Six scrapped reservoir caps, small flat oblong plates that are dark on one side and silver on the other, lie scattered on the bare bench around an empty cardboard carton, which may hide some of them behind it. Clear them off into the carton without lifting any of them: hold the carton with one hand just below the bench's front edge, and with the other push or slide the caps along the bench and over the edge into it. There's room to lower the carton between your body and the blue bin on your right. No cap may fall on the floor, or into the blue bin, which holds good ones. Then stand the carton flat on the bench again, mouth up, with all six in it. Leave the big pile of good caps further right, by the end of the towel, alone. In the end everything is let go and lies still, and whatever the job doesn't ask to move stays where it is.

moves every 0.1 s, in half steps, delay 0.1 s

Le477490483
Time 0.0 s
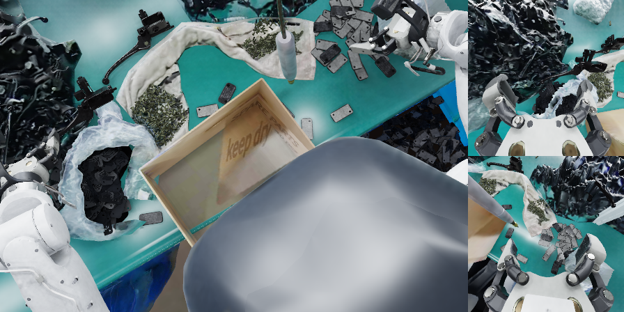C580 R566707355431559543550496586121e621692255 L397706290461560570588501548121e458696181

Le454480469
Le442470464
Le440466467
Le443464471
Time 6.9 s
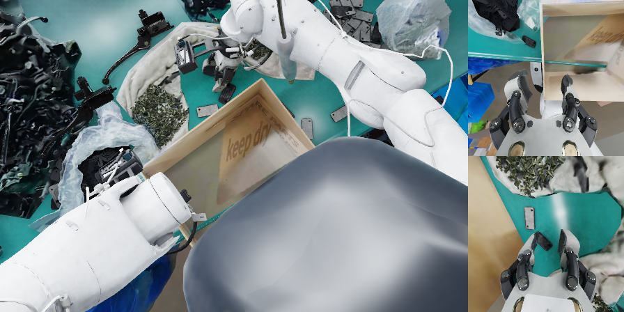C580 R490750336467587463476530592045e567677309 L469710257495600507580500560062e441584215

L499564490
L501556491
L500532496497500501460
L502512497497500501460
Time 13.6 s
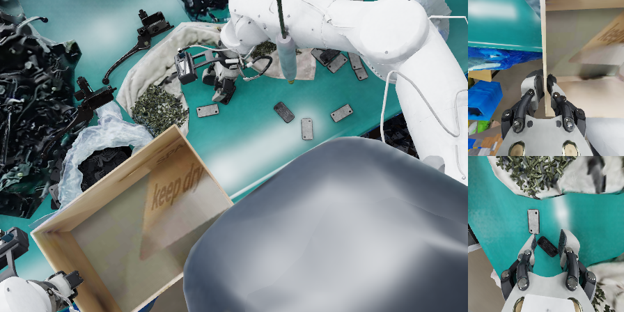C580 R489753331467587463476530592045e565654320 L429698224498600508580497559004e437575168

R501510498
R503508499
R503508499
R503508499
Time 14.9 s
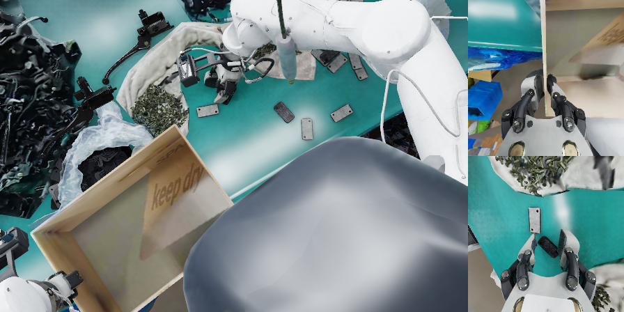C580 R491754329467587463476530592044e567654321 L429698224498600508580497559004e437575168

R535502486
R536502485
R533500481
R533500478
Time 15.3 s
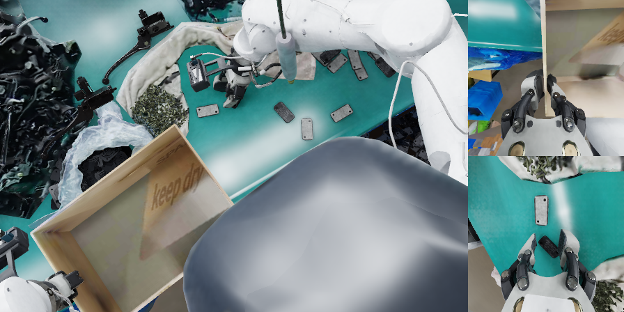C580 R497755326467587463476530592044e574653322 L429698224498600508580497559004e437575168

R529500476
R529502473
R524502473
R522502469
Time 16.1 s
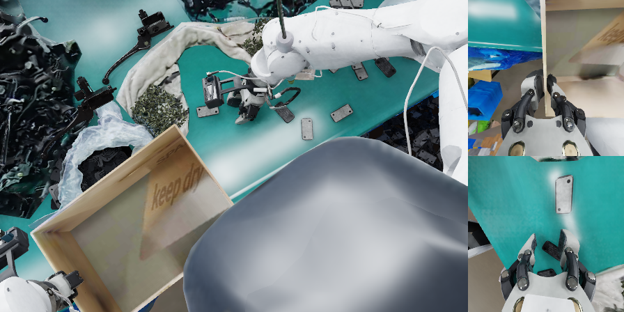C580 R504754316463587468485529595044e586650323 L429698224498600508580497559004e437575168

hold
hold
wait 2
R504486509500510500500
R506470518500518500500
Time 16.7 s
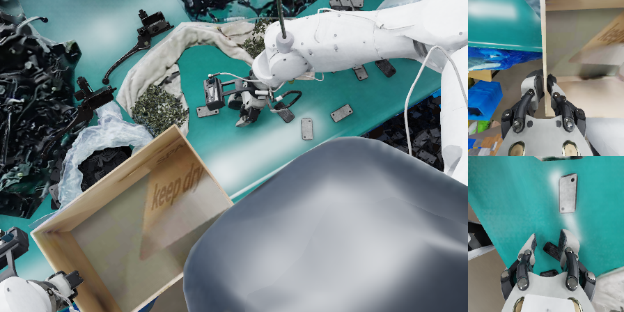C580 R504754315462587468487530595044e588650322 L429698224498600508580497559004e437575168

R519476533500534500500
R531490541500548500500
R540500537500546500500
R535500527499538502500
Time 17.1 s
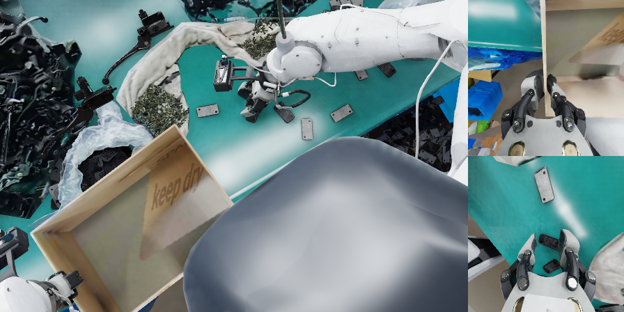C580 R509752322456587479512529595044e597648321 L429698224498600508580497559004e437575168

R519498514500520500500
R505498503
R496496500
R496496502
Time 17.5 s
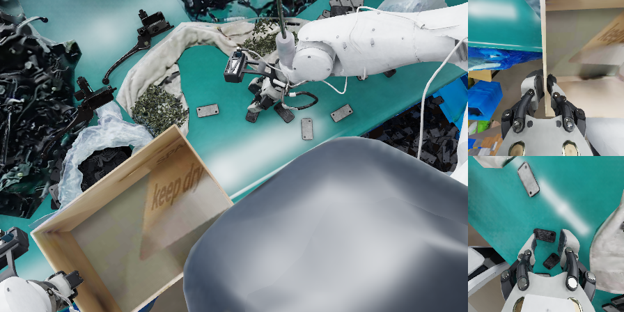C580 R513752325454587484525530592044e602648320 L429698224498600508580497559004e437575168

R496498502
R496498502
R497498501
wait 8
R500510500
R501524498500502500500
R500522488
R500512481
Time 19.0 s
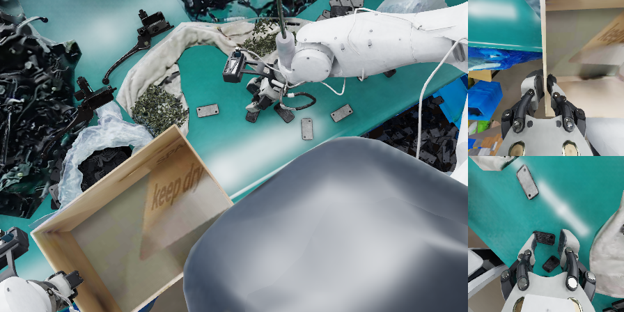C580 R512753325453587485525529592044e601648320 L429698224498600508580497559004e437575168

R494504468500508500500
R492502457500516500500
R486502444497522501500
R479502442497526501500
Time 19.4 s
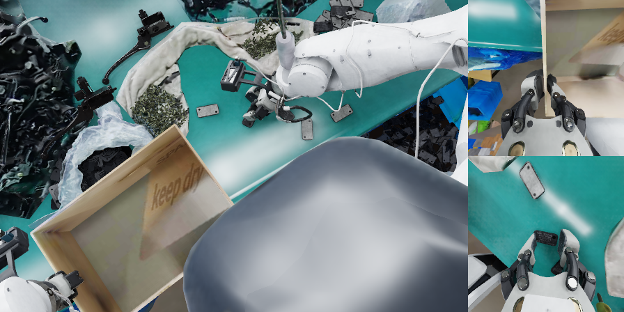C580 R510754320452587489531528591044e602649320 L429698224498600508580497559004e437575168

R474502439496526500500
R470502439496526500500
R466500441497526501500
R466502441497524501500
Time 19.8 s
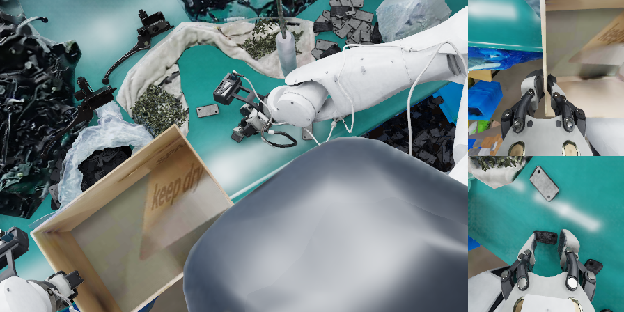C580 R504754310451587500551528581044e599654319 L429698224498600508580497559004e437575168

R462502443497524501500
R460502447497524501500
R461502450497522501500
R464502456497520501500
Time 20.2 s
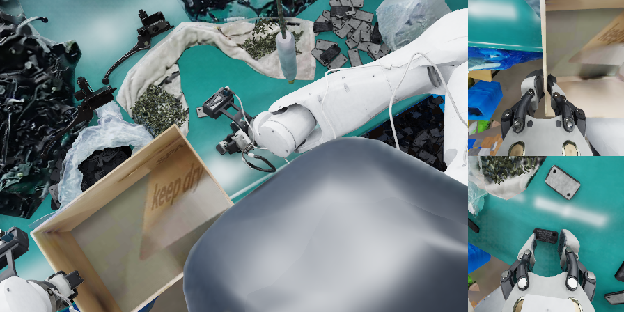C580 R496754301452587510565528570044e594660318 L429698224498600508580497559004e437575168

R489484479497510501500
R516466501
R560474540
R587490561500498500500
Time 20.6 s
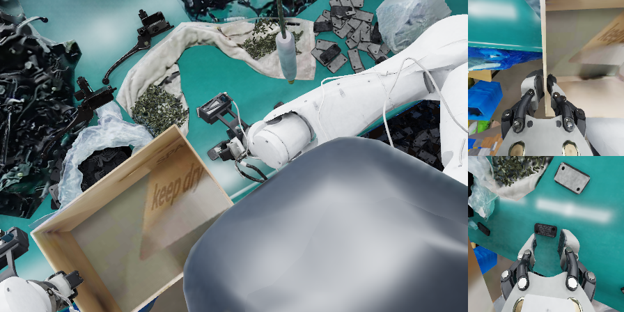C580 R496750299451587511569530566044e595661317 L429698224498600508580497559004e437575168

R611504572499498497500e592436492
R611502572501498498500e590438481
R612500574501498498500
R610500573499498497500
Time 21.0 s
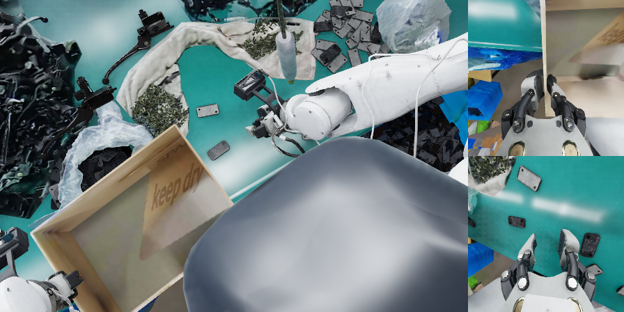C580 R515749312451587509567531568044e611651315 L429698224498600508580497559004e437575168

R586510559
R559518542
R528514515
R515508507
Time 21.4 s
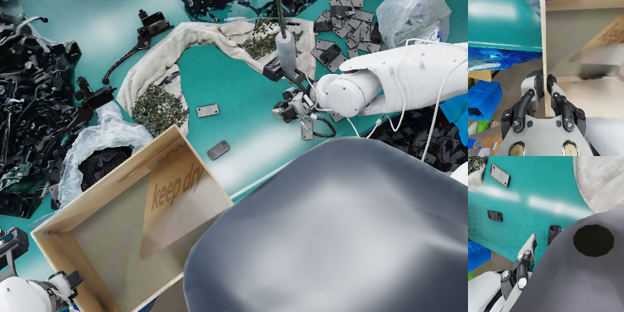C580 R529750322451587509567530568044e622645310 L429698224498600508580497559004e437575168

R506504499
R506504499
R506504499
R504504498
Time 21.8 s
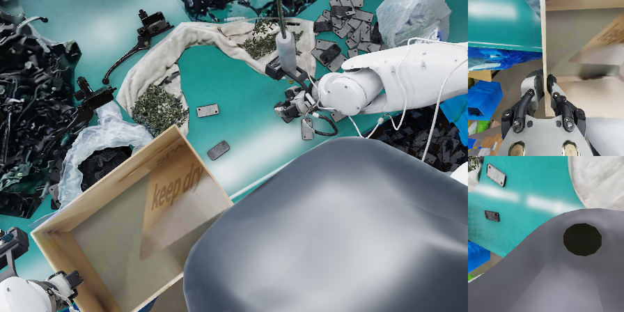C580 R530751322452587509567530568044e622645310 L429698224498600508580497559004e437575168

R504502498
R503502499
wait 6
R503514499500498500500
R504526500
R496520495
R489508488
R477500481500506500500
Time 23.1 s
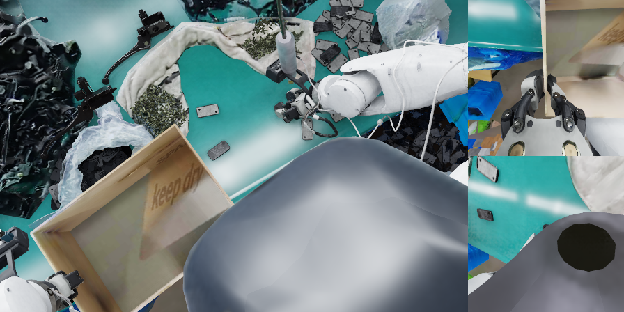C580 R531755322452587509567529569044e620647311 L429698224498600508580497559004e437575168

R472500473500510500500
R465498466499512502500
R464498468499514502500
R460498470499510502500
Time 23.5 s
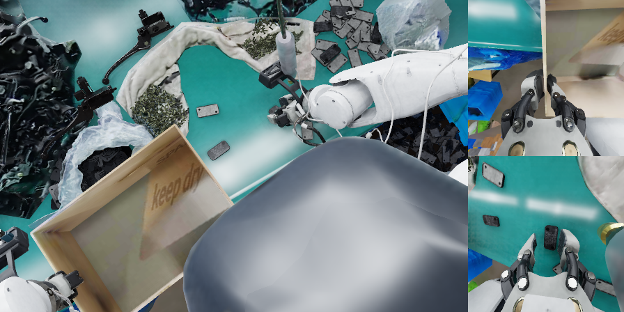C580 R526755318453587514572529563044e617649313 L429698224498600508580497559004e437575168

R457498471499508502500
R458498473
R459498472497502501500
R458498473499500502500
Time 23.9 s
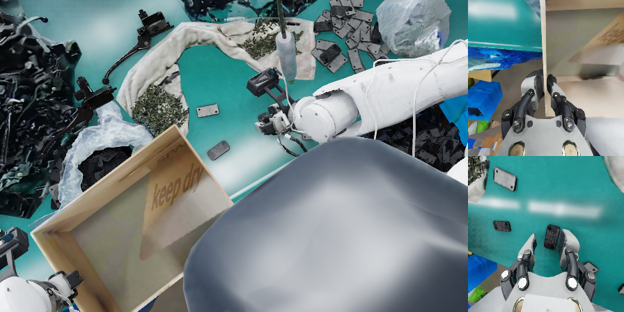C580 R518755313454587516576529558044e611653315 L429698224498600508580497559004e437575168

R458498473499496502500
R459500475500492500500
R461500476500490500500
R464498475500488500500
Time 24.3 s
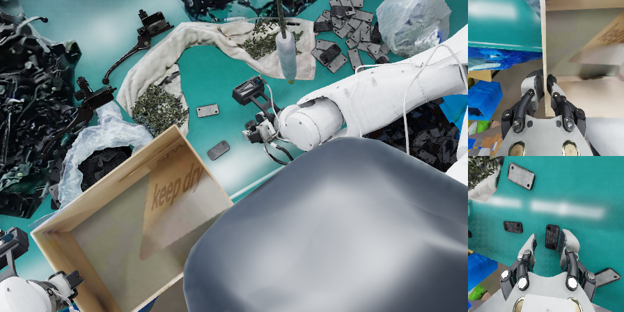C580 R510755308453587515574529561044e605656317 L429698224498600508580497559004e437575168

R467498477500488500500
R490480494500494500500
R512462507
R558470517502510501500
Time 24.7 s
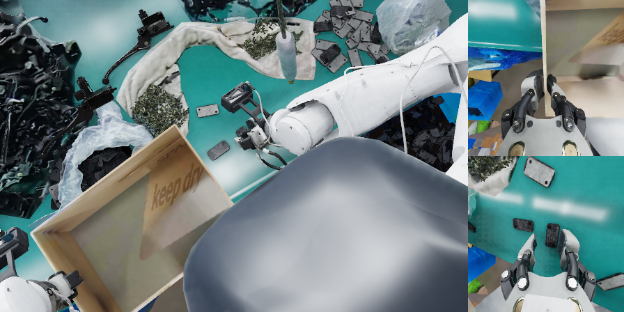C580 R507753305453587511570530565044e603656317 L429698224498600508580497559004e437575168

R593486518502518501500
R617498512500522500500
R620500511498524499500
R620500511498524499500
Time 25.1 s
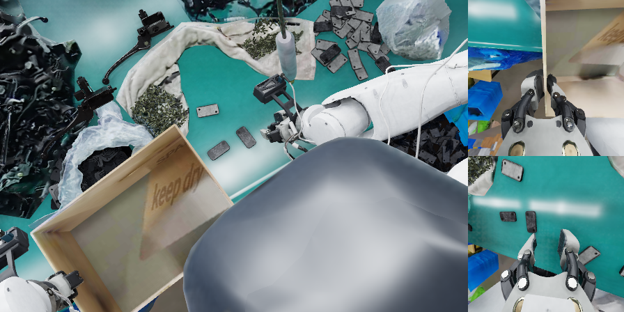C580 R525749309454587518577530556044e618649311 L429698224498600508580497559004e437575168

R617498512500524500500
R590508507500518500500
R561516505498510499500
R528512501
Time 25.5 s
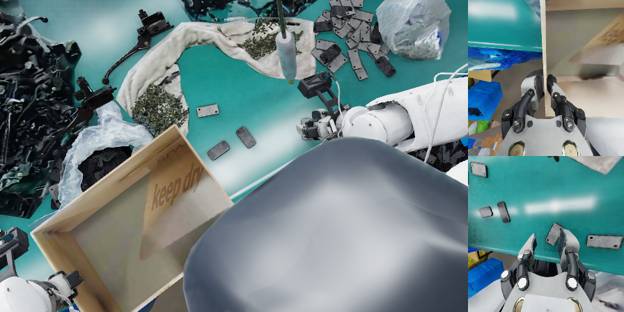C580 R545750311456587524584530545044e631643302 L429698224498600508580497559004e437575168

R511504502
hold
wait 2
R496512502
R493524503
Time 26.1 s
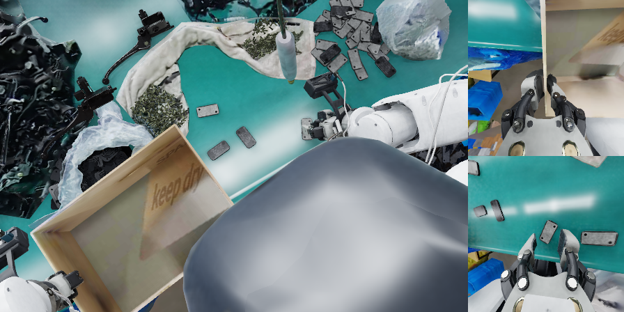C580 R547752311457587524585530544044e632642301 L429698224498600508580497559004e437575168

R490520501
R485508498
R474502500
R466500502
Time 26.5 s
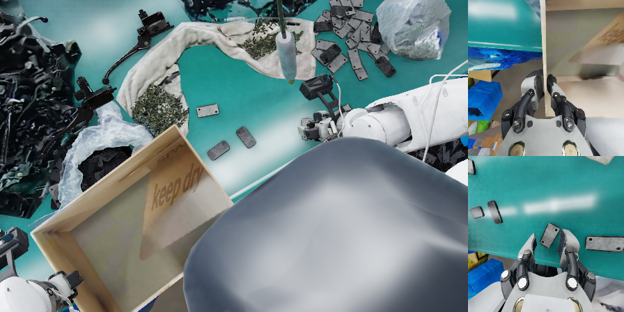C580 R545755311457587524585530544044e629645304 L429698224498600508580497559004e437575168

R460498501
R459498498502496501500
R458498488502478501500
R458500481500462500500
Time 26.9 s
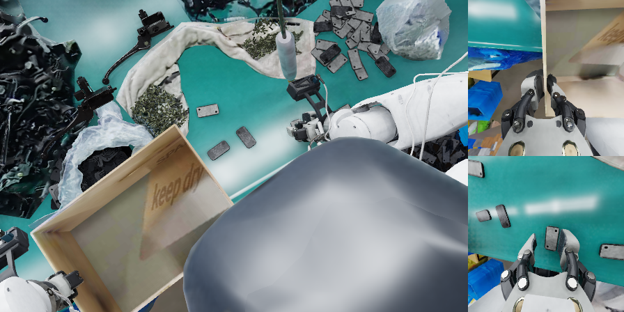C580 R538755311457587524585530545044e625647307 L429698224498600508580497559004e437575168

R462500478500458500500
R464498475502458501500
R469498471502466501500
R470500469500472500500
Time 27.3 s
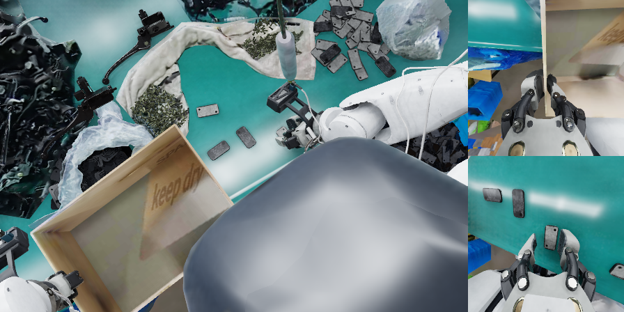C580 R530754305452587509566530569044e621648310 L429698224498600508580497559004e437575168

R470500465500478500500
R470498465500484500500
R471498463500494500500
R471498463
